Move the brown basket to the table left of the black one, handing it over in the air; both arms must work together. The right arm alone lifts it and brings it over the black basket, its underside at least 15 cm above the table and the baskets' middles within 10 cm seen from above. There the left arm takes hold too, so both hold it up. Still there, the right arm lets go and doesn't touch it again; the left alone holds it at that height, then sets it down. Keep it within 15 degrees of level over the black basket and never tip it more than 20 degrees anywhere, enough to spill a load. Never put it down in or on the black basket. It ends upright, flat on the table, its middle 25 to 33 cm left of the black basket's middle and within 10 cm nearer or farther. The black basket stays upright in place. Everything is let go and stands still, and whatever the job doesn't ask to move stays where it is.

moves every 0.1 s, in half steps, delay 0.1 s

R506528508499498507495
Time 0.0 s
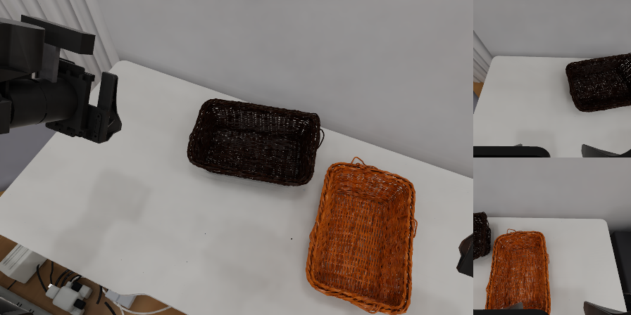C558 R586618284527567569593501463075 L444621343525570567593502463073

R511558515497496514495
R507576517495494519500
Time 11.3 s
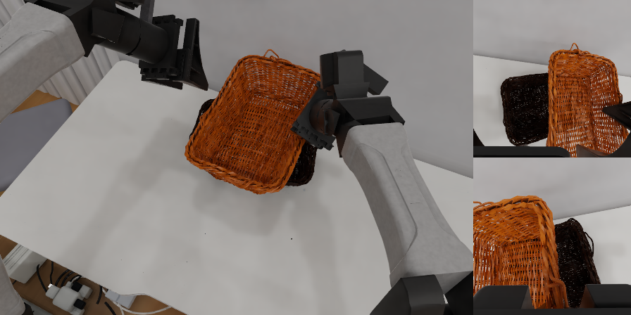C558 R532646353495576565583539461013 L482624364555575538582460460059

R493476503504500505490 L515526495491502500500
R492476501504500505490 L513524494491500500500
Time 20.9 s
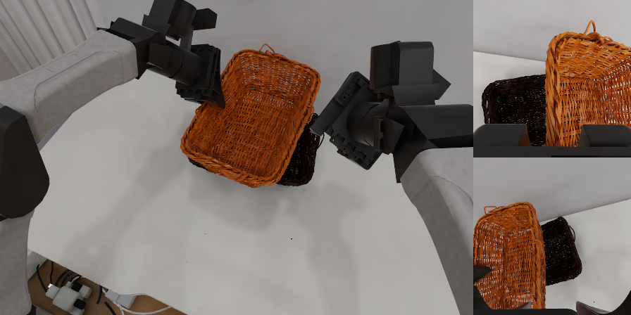C558 R539623334496573568580543459056 L492645371554577534582459461013

R514488446496490500500 L417480534504494498490
R511494454496492500500 L433482527504494498490
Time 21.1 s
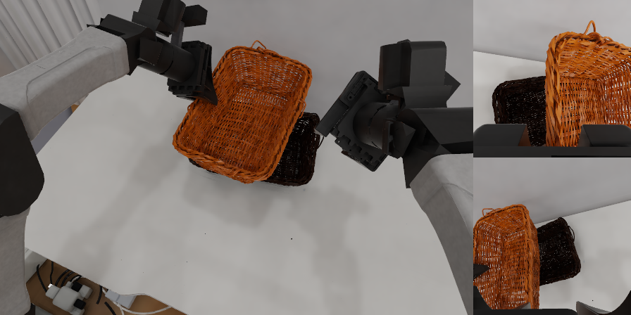C558 R541622332495573568581543459056 L487645373554577534583459462013

R502494464498492501500 L433484527
R494498470498492501500 L430486526502496499490
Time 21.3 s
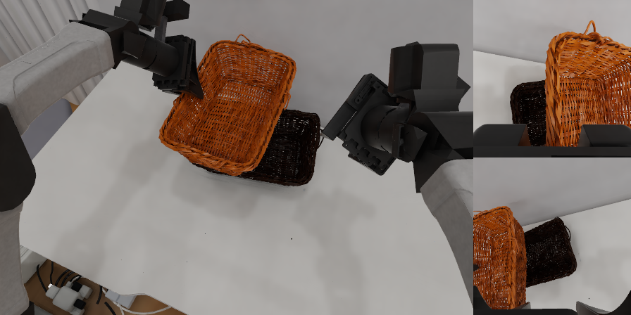C558 R542621330496573568581543459056 L480644377553577536584459465013

R493500475496492502500 L424486526503496497490
R494500476498492501500 L441484525506498498490
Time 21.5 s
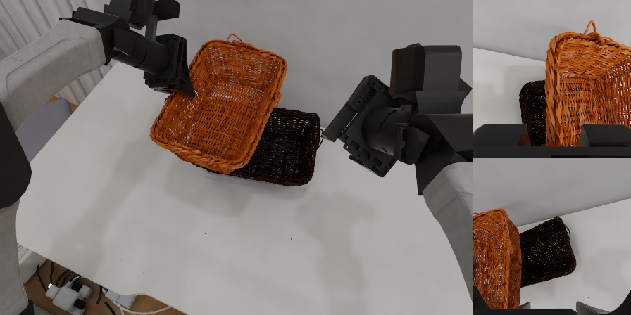C558 R542621330495573568581543459056 L476645378553577536584458466013

R493498479498492501500 L434484529506496498490
R495496483498494501500 L431486528504496498490
